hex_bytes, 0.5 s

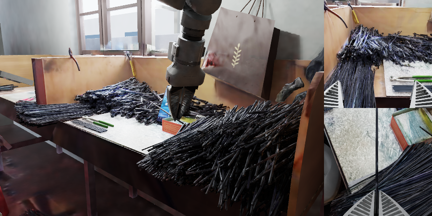R 42 192 743, -14 94 32, 93 1 36, 4. L -557 123 1032, 63 40 66, 73 -2 -68, 119. Camera 314, 0 22 98, 100 0 0

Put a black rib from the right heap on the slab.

C007D2C919927A43FFFFF80080080080080080002E
